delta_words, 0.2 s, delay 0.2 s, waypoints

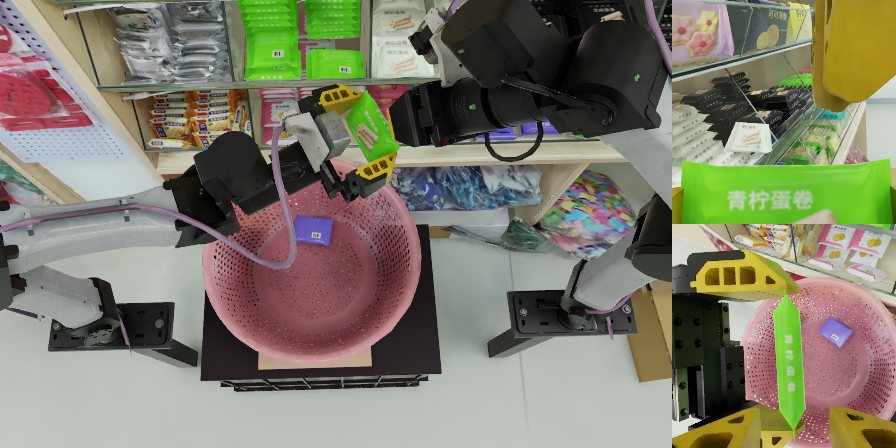R 76 574 338, -59 76 28, 78 43 45, 30. L 35 619 352, 89 -10 44, 45 13 -88, 83. Camera 979, -2 94 34, 100 2 0

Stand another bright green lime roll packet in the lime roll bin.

R left 23 down 15 away 14 tipaway 0 open 1 L right 1 down 7 away 1 tipleft 1 close 3
